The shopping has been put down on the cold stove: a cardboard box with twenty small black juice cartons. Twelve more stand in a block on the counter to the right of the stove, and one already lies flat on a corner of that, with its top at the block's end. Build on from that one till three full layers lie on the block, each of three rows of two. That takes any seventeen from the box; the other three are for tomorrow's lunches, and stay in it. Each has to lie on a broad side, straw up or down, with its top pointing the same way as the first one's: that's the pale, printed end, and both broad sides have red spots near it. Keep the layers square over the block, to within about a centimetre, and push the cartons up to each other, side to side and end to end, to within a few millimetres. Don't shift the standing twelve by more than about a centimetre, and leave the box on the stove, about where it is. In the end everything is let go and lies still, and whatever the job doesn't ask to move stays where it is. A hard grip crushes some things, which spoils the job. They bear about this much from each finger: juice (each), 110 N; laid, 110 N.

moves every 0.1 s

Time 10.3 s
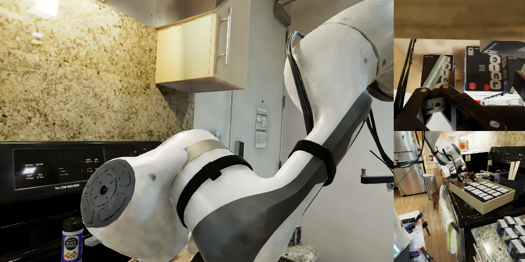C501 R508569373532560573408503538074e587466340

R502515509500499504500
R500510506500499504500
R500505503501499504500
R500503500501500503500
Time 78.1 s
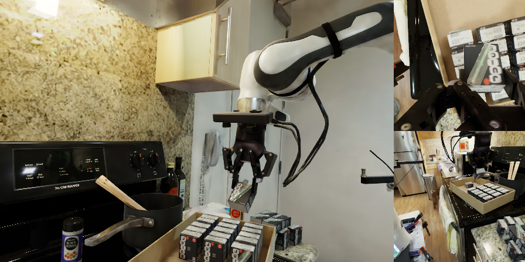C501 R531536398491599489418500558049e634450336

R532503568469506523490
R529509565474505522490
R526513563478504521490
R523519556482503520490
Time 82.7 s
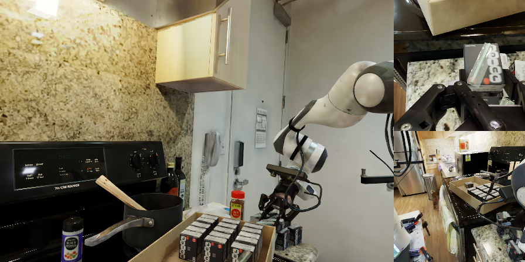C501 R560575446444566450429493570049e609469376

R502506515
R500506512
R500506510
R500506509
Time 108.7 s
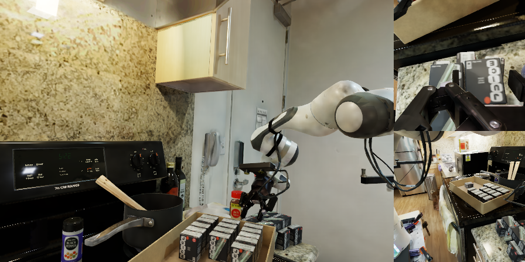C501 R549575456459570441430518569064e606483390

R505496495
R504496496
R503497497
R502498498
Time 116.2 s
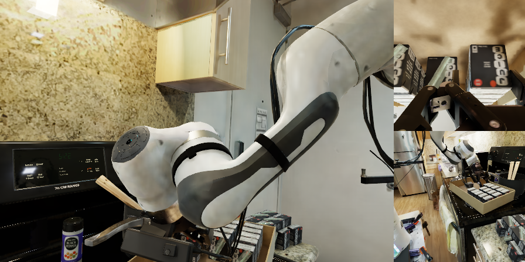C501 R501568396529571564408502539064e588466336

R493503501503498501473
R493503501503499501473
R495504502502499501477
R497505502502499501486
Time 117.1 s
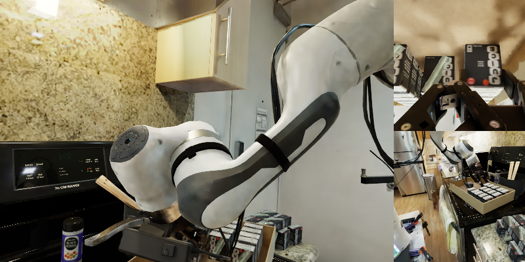C501 R500567395527571565407501537048e588466335

R498506503
R498506503
R492495499501500502490
R486485494501500504490
R485472491500500505490
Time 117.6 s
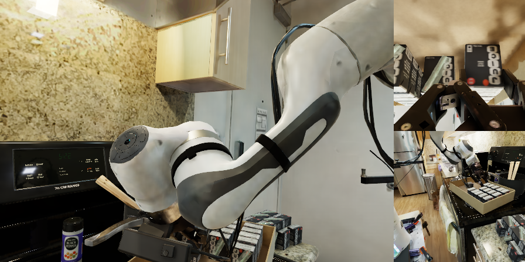C501 R499567395527570566407500538048e588465335

R484459488498500505490
R489442489491501507490
R497428491485503508490
R512421506472505512490
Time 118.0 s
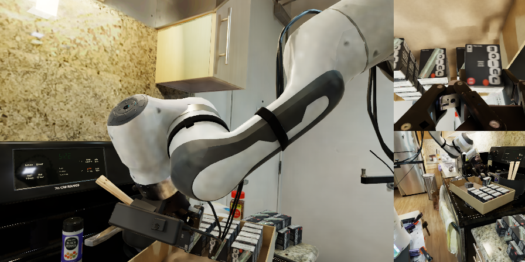C501 R495558392523575562408496539048e590464335

R526419521463506516490
R545436540458507517490
R557454552458507518490
R561473557463507517490
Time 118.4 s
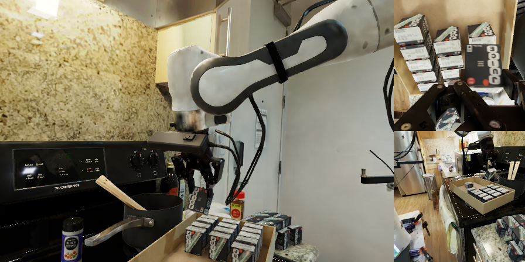C501 R507539405515596522414502551048e606456342

R561487556468507516490
R558495553473506515490
R556498551477506514490
R555499547480506513490
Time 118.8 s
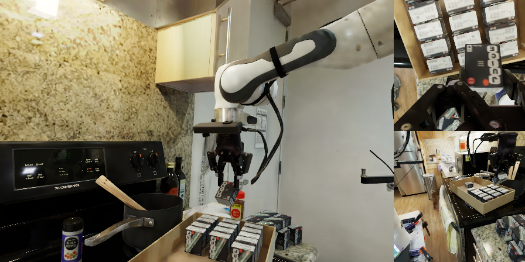C501 R527540426503600494419506559048e612455348

R553499546483505512490
R552502546485505511490
R552503548486505511490
R552504551487505511490
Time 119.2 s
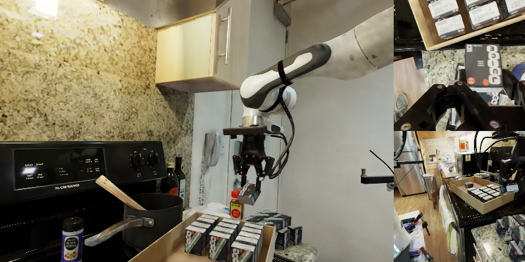C501 R547544441493598479424509565048e614456355

R552504555489504511490
R551505557491504511490
R550507557492504511490
R548511554492503511490
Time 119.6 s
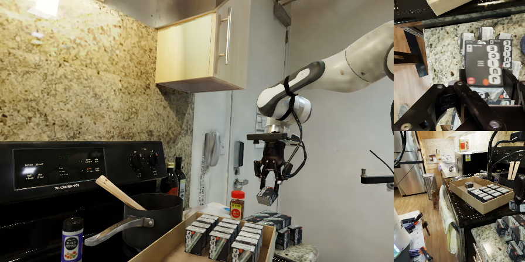C501 R566549457483594471429509570048e614461365

R547514552493502511490
R536516541493501511490
R527516531494500510490
R511511518495498508490
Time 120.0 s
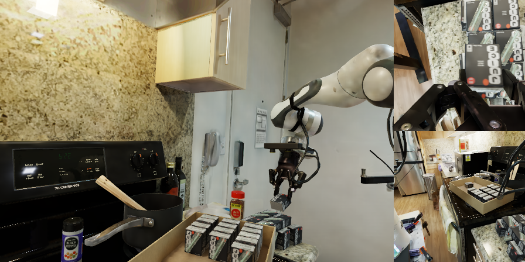C501 R580558469475590465432509573048e614467376

R501505509496497507490
R493496505498497506490
R490489504499497505490
R491485504500497505490
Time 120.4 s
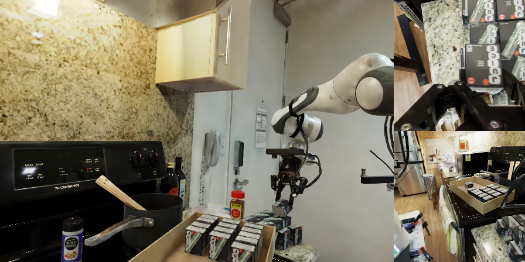C501 R582562470474589463431510572048e613470380

R491483503500497505490
R492484503500498505490
R492485503500498505490
R494488503500498504490
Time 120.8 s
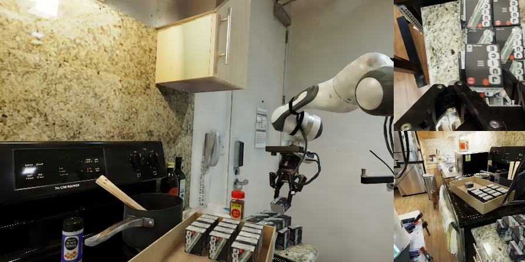C501 R580559470472588462430509571048e613470380

R497493502
R499497501
hold
R500502500
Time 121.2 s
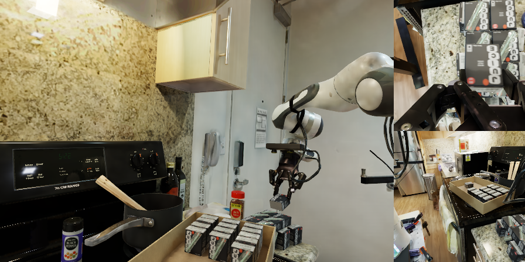C501 R580558470471588462429507570048e613470380

R499502500
hold
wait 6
R501505500
R502510501
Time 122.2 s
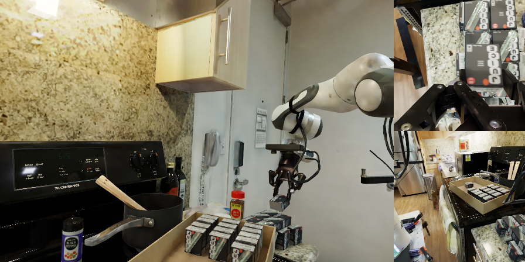C501 R579558470471588462429507570048e613471381

R502515502
R503519503
R502518503
R501517503
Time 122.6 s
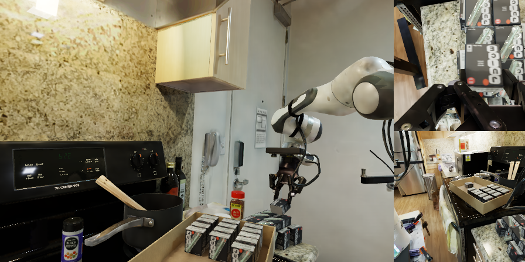C501 R580562471472587461429509570048e613472382

R500513503
R500510502
R500507502
R500505501
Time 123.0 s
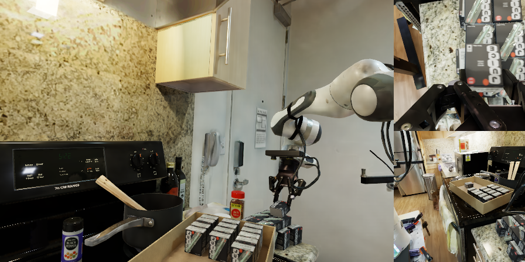C501 R580564471472587460429509570048e613473383

R500504501
R500504501
R500504501
R500504500
R500503499
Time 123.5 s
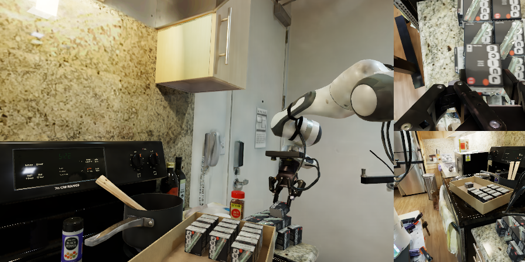C501 R580565472471588462429508570048e612473383

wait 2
R500499498
R500499498
R500499498
R500499498
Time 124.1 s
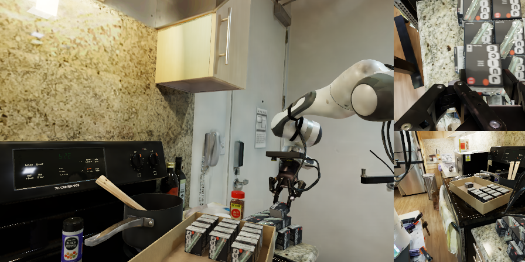C501 R580565472471588462429507570048e613473383

hold
hold
hold
hold
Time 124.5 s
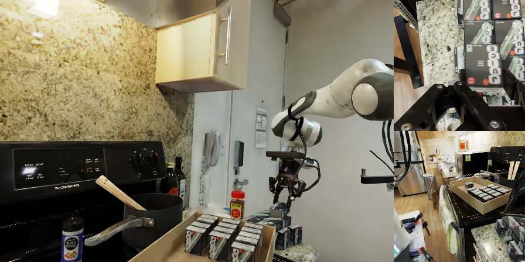C501 R580565472471588462430507571048e613472382

hold
hold
hold
hold
hold
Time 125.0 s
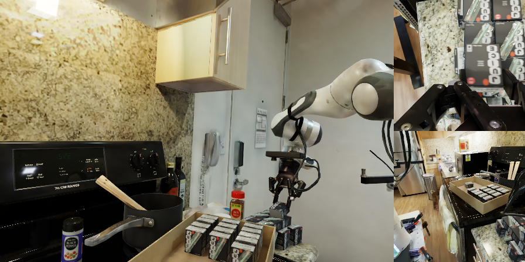C501 R580565471471588462429507570048e613472382

R501499500500500499516
R501499500500500499516
R501499500500500499515
R502500500500500499506
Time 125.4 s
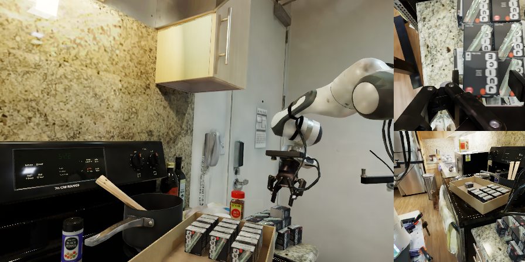C501 R580564471471588462429507570064e613472382

R502502500
R503503500
R503503500
R502503500
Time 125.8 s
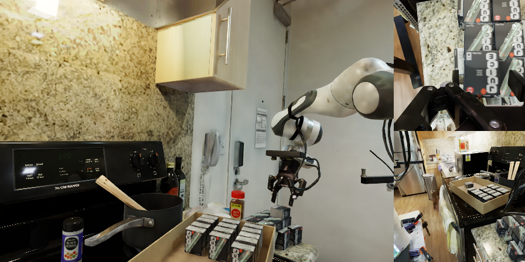C501 R580564471471588462429507570064e613472382

R502502501
R501502501
hold
R500492505501500500500
R500483509502500500500
R501476510
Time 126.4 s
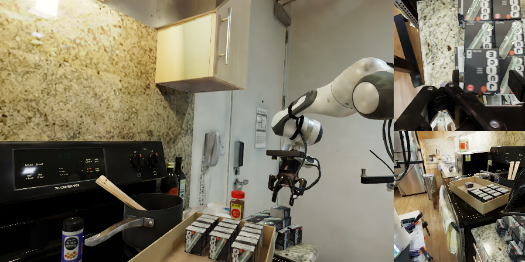C501 R580564472471588463429507570064e613472382

R502470509
R497463505503499499500
R493458502505499497500
R483462485507498492500
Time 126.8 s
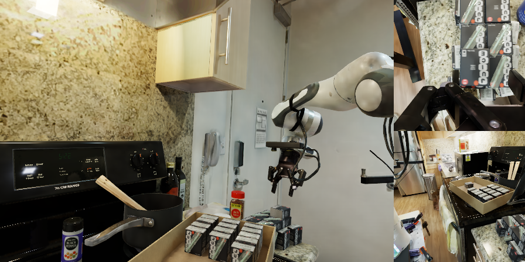C501 R580555474473590466429505570064e613470379

R475467469507497488500
R463473448510495484500
R455478435513494483500
R452483424515493483500
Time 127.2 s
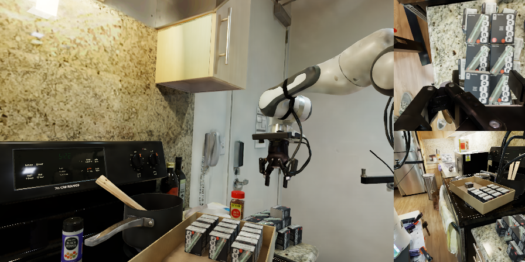C501 R570547462493596475427512567064e613462367

R452486417515492485500
R455491414516491486500
R457495413516491487500
R459500414517490488500
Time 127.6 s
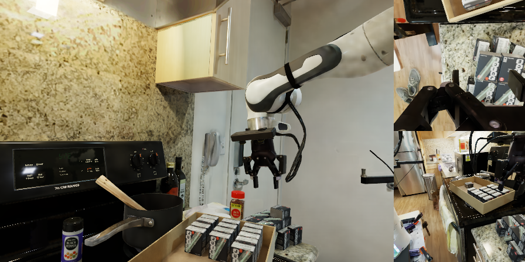C501 R557544441510599488423516562064e618454351

R459503416517490489500
R461505419518489490500
R461507421519489491500
R462510423521488492500
